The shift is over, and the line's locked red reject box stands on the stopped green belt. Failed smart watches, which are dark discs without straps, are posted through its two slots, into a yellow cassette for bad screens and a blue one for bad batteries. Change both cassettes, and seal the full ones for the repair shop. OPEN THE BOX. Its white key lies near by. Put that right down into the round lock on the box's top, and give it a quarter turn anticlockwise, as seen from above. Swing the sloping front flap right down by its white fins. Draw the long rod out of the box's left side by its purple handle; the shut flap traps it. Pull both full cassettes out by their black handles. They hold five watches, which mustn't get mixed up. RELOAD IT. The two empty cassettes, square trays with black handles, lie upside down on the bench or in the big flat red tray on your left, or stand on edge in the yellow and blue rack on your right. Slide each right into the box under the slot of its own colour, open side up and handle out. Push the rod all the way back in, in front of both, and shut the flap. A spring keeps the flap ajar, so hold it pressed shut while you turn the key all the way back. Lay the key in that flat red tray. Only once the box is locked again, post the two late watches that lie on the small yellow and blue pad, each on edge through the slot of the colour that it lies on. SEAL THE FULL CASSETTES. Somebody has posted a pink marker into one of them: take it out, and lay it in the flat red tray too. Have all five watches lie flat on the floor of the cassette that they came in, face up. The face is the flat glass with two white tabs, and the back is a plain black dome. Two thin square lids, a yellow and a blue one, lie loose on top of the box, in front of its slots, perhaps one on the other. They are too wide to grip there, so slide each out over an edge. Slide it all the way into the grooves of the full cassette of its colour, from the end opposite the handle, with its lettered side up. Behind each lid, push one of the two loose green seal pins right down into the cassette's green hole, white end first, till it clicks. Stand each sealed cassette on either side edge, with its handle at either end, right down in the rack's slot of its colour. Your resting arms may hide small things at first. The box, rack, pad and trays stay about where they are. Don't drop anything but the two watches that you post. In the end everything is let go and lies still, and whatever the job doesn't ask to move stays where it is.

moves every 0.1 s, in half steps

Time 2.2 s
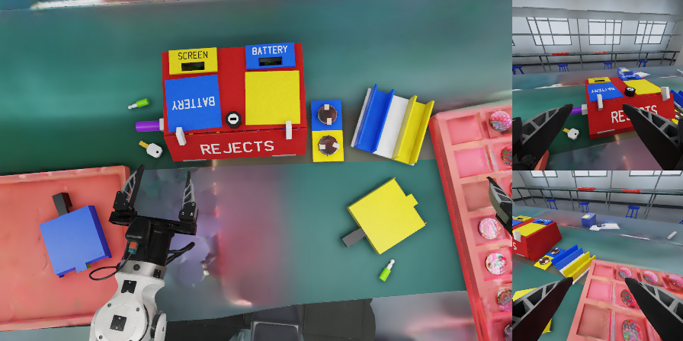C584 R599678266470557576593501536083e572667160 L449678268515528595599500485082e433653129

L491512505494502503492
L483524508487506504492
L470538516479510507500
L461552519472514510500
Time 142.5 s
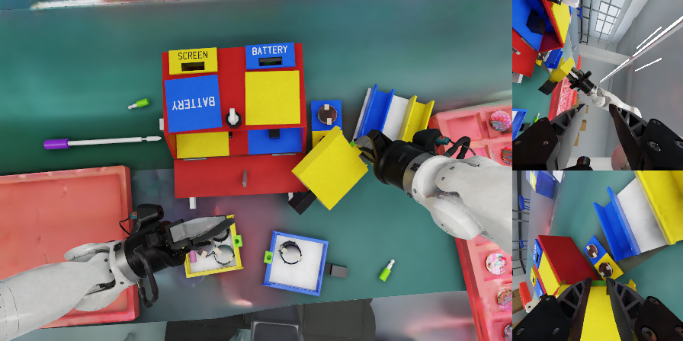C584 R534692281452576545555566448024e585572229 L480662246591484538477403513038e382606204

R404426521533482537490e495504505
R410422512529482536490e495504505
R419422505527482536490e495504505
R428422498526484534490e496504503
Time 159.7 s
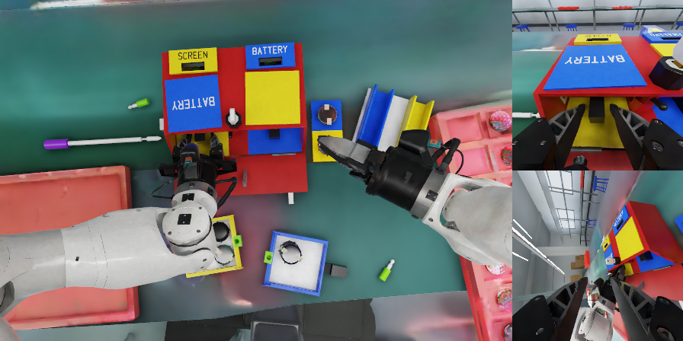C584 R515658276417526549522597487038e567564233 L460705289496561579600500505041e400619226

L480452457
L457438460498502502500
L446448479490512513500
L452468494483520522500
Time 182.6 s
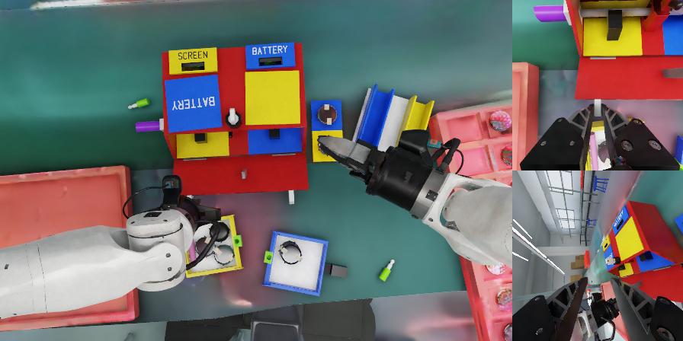C584 R515658276417526549522597487038e567564233 L454704254499596528600500504010e391602220

L500454526
L500456532
L499460538500500498500
L498460542
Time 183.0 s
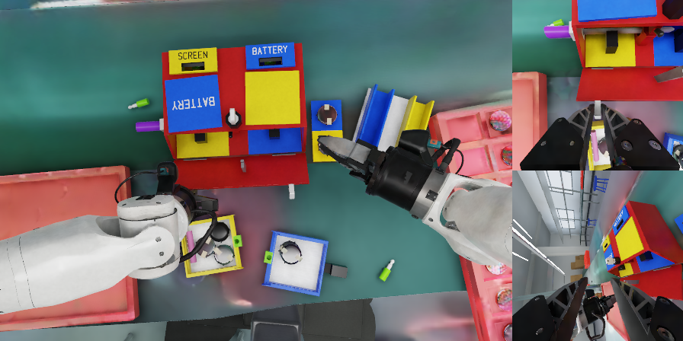C584 R515658276417526549522597487038e567564233 L454697258499597525600500504010e391599219

L500462548
L499466552502498500500
L498472556
L498474560502500498500
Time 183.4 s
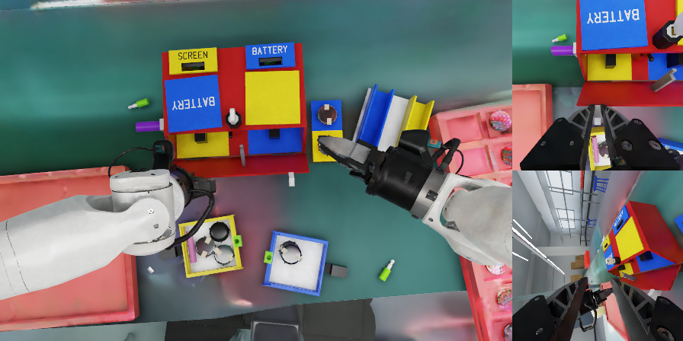C584 R515658276417526549522597487038e567564233 L454691266499597523600500504010e392596221

L498480558
L498486556500498498500
L497492550
L500500500
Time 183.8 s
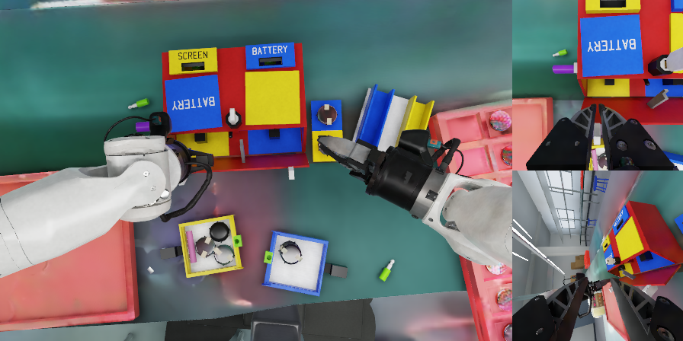C584 R515658276417526549522597487038e567564233 L454689275500597524600499504005e394595223

L500500500
hold
L498498512
hold
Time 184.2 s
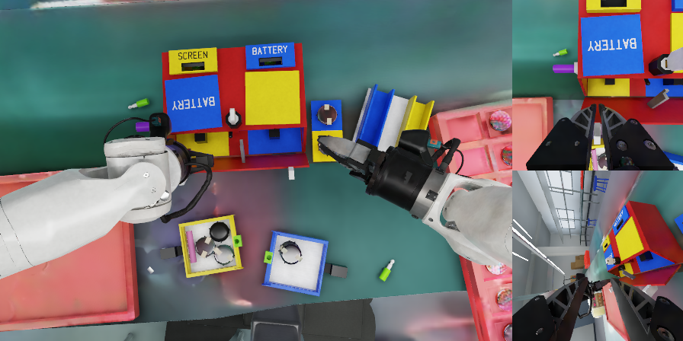C584 R515658276417526549522597487038e567564233 L454689275499597523600500504005e394595223

hold
L508494497506502499495
L515490494514506500495
L526486485524508499500
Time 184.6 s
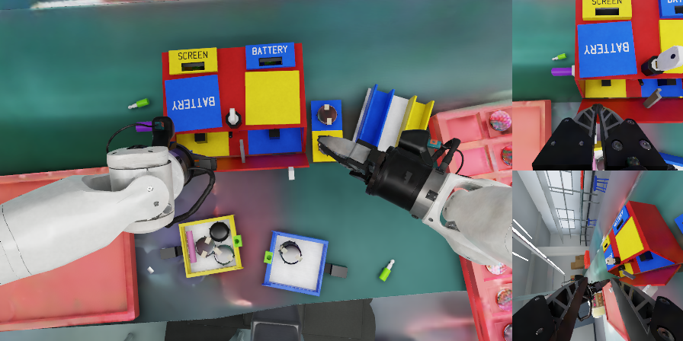C584 R515658276417526549522597487038e567564233 L456688275500595531600499502000e393595222

L531482478531510498500
L528494470533512498500
L523506465533510498500
L518516460531510498500
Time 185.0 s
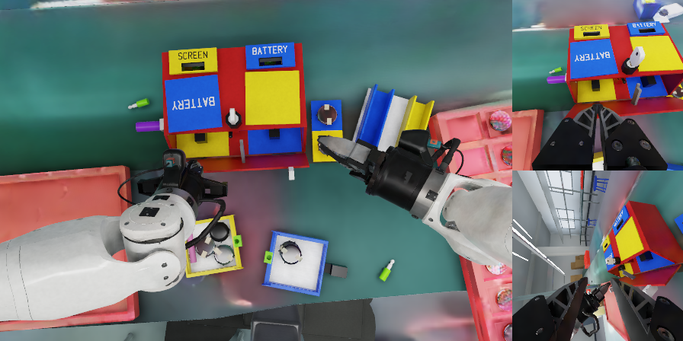C584 R515658276417526549522597487038e567564233 L461686272505584555600498494000e391598220

L518518460531510496500
L513526463531510498500
L510530469531510498500
L506540483531510498500
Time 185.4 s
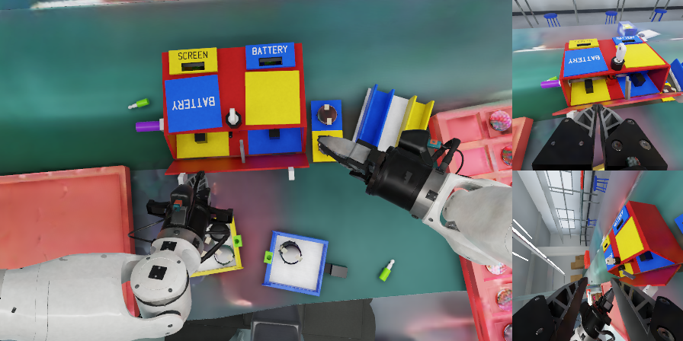C584 R515658276417526549522597487038e567564233 L464690267511567574599498486000e391604220

L501550492531510498500
L492528517520510501500
L487502535510512501500
L489484551514520498500
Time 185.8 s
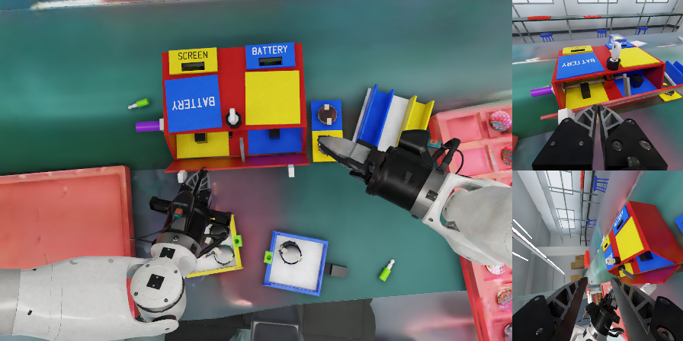C584 R515658276417526549522597487038e567564233 L464694271520556580597499476000e392608220

L488490547517524496500
L486496530510514499500e490482487
L484500526508512499500e495486493
L494500527511516495500
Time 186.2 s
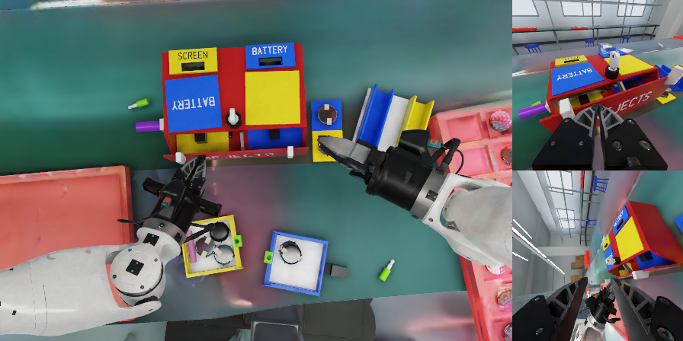C584 R515658276417526549522597487038e567564233 L463693277533549581593499463000e389604217

L486502528510512497500
L489502523508510499500
L491504519506508499500
L492504517506508499500
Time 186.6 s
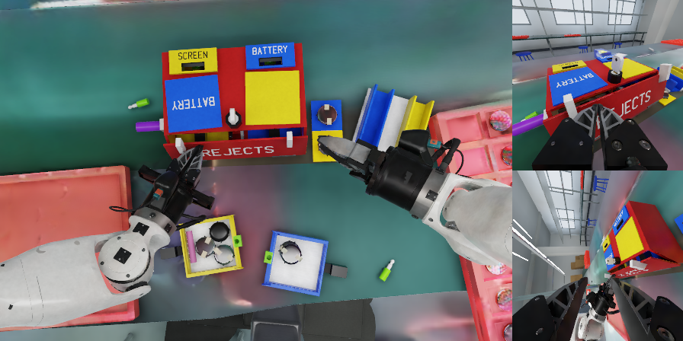C584 R515658276417526549522597487038e567564233 L462693282540544581590500456000e388604216

L492506515504508499500
L492506513504508499500
L490506511504508499500
L493506505
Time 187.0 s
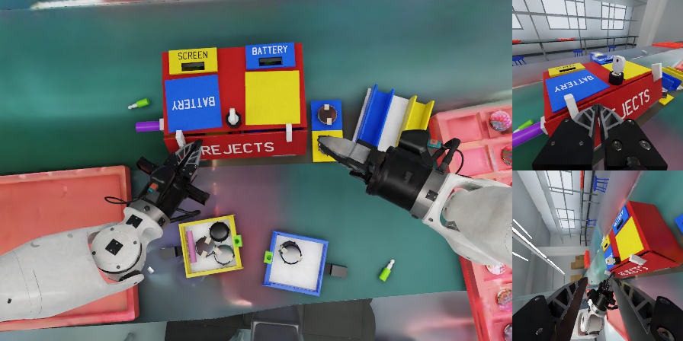C584 R515658276417526549522597487038e567564233 L462694284546541579587500450000e388604216

L494504501
hold
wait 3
R496504503492500501508
R489506507484500500508
